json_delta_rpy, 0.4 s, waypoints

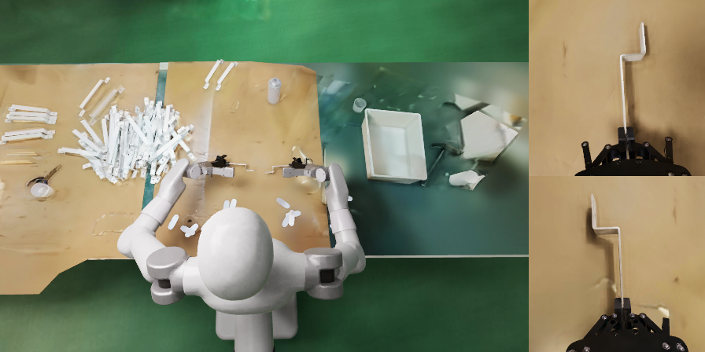R 497 -196 34, 44 52 -74, 85 4 53, 2. L 513 126 34, 42 -53 -74, -85 7 -52, 2. Camera 11 -50 1308, 32 -1 -95, -2 -100 0

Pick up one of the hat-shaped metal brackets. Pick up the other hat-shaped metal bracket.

{"right": {"position": {"x": -62.2, "y": -62.2, "z": 31.5}, "rotation": {"roll": 4.4, "pitch": 5.8, "yaw": -17.9}, "grip": 0.00}, "left": {"position": {"x": -72.6, "y": 63.3, "z": 31.2}, "rotation": {"roll": -3.8, "pitch": 5.2, "yaw": 17.5}, "grip": 0.00}}
